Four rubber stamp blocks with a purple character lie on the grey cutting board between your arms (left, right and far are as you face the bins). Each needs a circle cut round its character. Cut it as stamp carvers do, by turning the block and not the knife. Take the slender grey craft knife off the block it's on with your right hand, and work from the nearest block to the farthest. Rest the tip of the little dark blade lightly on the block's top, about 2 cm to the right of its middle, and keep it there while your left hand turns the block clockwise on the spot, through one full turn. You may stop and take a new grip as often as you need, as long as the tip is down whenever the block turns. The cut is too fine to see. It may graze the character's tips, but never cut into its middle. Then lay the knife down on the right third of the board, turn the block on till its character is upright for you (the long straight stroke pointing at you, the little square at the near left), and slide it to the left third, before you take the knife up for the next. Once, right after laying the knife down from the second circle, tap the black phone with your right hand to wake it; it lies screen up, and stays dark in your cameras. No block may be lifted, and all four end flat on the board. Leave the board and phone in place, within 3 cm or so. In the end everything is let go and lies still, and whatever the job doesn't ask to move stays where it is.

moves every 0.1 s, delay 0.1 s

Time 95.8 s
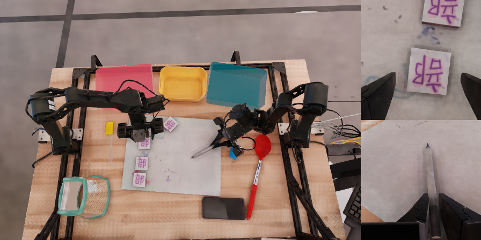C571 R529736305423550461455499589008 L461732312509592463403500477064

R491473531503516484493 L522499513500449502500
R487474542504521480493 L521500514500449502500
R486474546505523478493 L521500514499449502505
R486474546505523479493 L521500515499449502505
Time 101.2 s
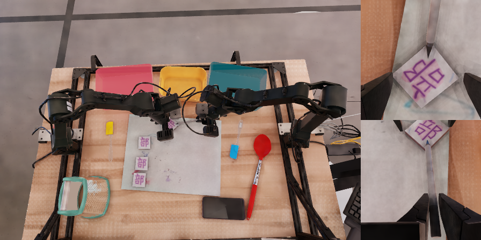C571 R515728330445583499498500600008 L486737330529595509530500404070

L500506501499455499500
L500507501499465499500
L500505501500483500491
L500501501500494500491
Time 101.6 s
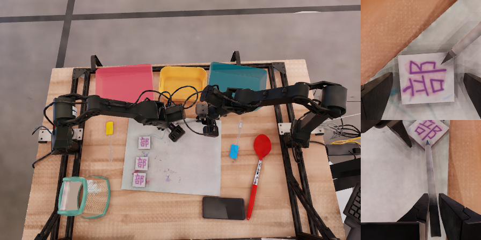C571 R515728330445583499498500600008 L486740330521595522573500431067

L501499500500500500477
L500500500500500500482
L500500500500500500489
L500500500500500500492
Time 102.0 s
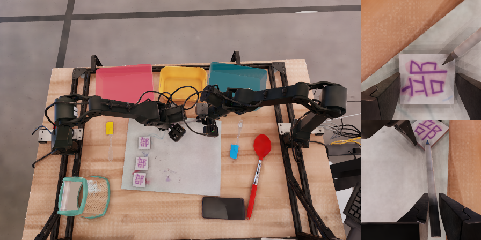C571 R515728330445583499498500600008 L486740330521595522572500431053

L500500500500500500493
L500500500500500500493
L500500500500512500490
L500500500501524500490
R501501500 L500500500501541500490
L500500499501550501490
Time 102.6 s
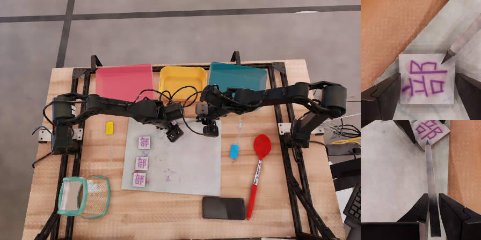C571 R515728330445583499498500600008 L486740330526595516549501413052

R501501500 L500500499501555501490
L500499499501555500490
L500499500501555500490
R500500500500500499493 L500499500502555500490
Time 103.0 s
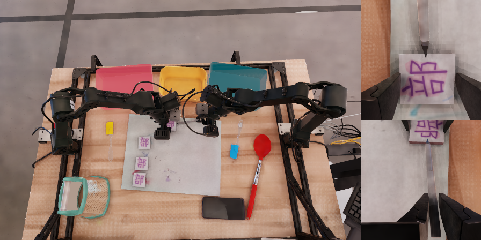C571 R515728330445583499498500600008 L486739330529595493474500403052

L500500499501545500490
L501500500501535500490
L501500500500517501490
L501499500500506500490
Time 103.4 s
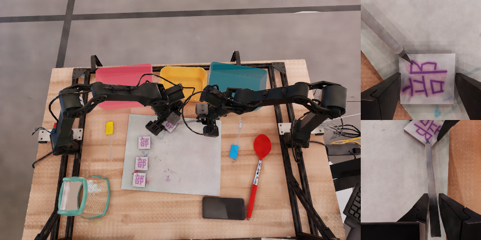C571 R515728330445584499498500600008 L486739330522595479430501429052

hold
hold
hold
hold
L500500501500499500519
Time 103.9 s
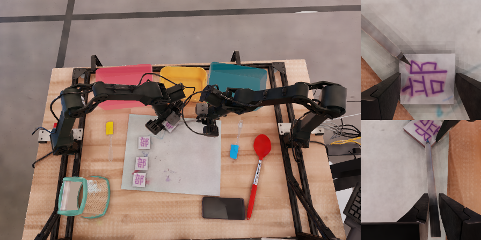C571 R515728330445584499498500600008 L486739329522595479431500428052

L500499500500500500519
L500495500500488500514
L500492500500476500500
L500493500499459500500
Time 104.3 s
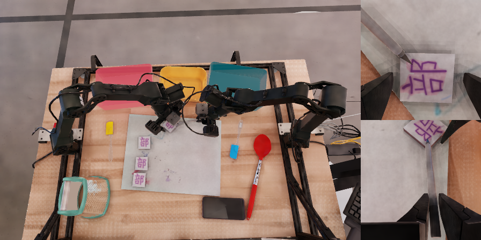C571 R515728330446584499498500600008 L486738330525595483443500418069

L500496501499450499500
L500499501499445499500
R500501500 L499500501499445500500
L499502500499445500500
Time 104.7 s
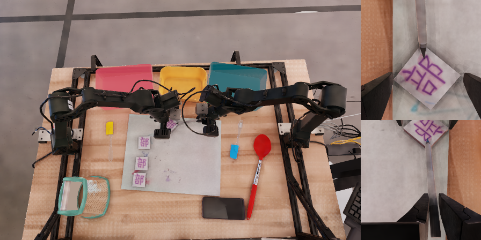C571 R515728330446584499498500600008 L486737330530595504511500401069

L500504500499445499500
L500508501499455499500
L500509501499465499500
L500505501500482500492
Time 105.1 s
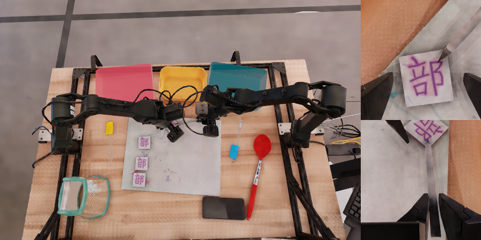C571 R515728330446584499498500600008 L486739330522595520568500427069

L500502500500494500492
L500500500500500500477
L500500500500500500482
L499500500500500500489
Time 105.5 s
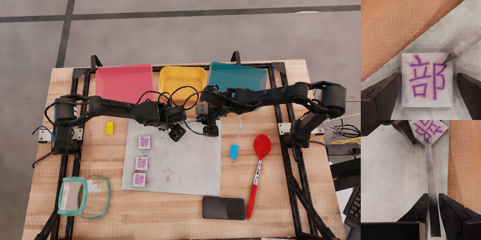C571 R515728330445584499498500600008 L486740330521595522572500431049

hold
hold
hold
L500500500500512501506
L500500500501524501500
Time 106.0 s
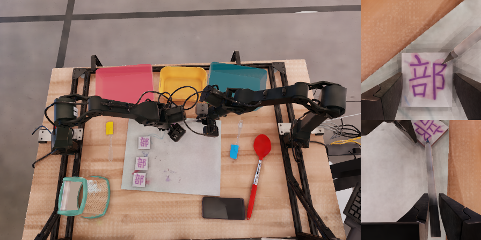C571 R515728330445584499498500600008 L486740330521595522569501428049

R500501500500500499493 L500500500501541500500
L500500499501550500500
L500500498501555501500
R500500500 L500499498501555501500
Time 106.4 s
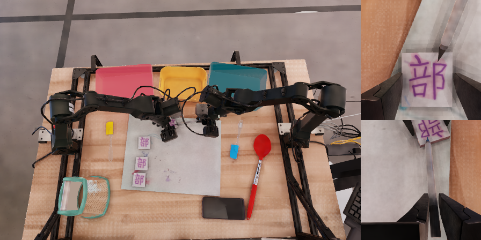C571 R515729330446584499498500600008 L486739330530595505512501401049

L500500500501555501500
R500501500 L501500499501555500500
R500501500500500499493 L500499499501545500500
L500499499500535500500
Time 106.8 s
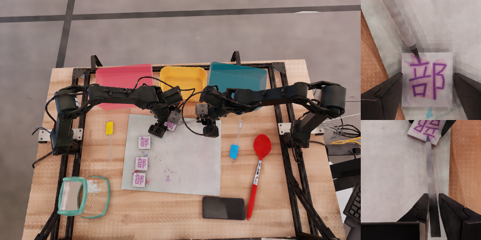C571 R515729330446584499498500600008 L486739330525595484442501419049

L501499500500517500522
L501500500500506500522
L500496500500488500515
L500492501500476500500
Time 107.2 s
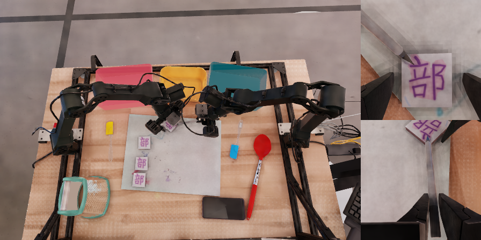C571 R515729330447585499498500600008 L486739330523595480433501425070

L500493500499459499500
L500495500499450499500
L500499500499445499500
L500499501499445499500
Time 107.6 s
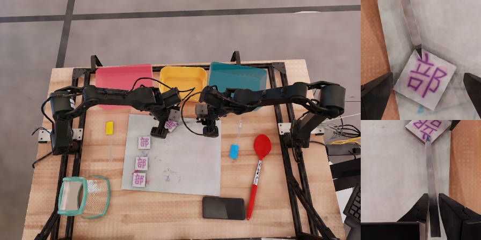C571 R515729330447585499498500600008 L486737329530595498493500400070

L500502501499445499500
L500504500499446499500
L500506501499456499500
L500508500499465500500
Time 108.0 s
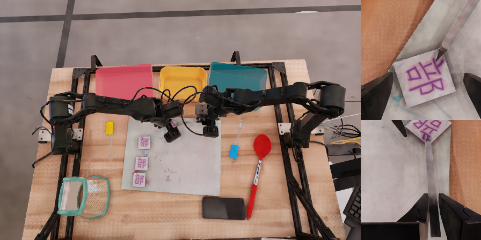C571 R515729330447585499498500600008 L486738330524595519561500421070

L500505501500482500491
L501501501500494500491
L500501501500501500477
L500500500500500500482
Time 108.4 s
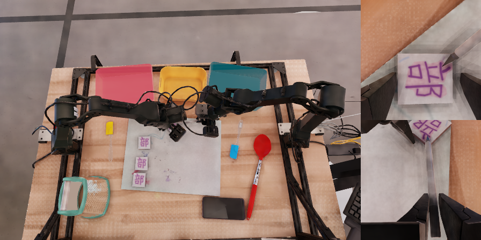C571 R515729330447585499498500600008 L486739330520595522572501431056

L499500500500500500489
L500500499500500500492
L500501499500500500492
L500500500500500500493
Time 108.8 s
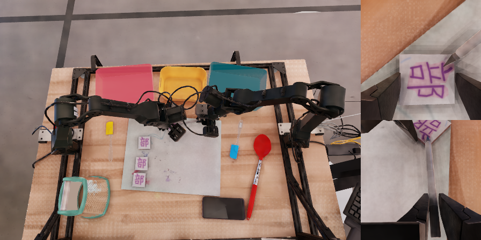C571 R515729330447585499498500600008 L486740330520595522572501431053

R501501500 L500500500500511500490
L500500500501521500490
R500500500500500499493 L500500500501535500490
L500500500501543501490
R500501500 L500500500501547501490
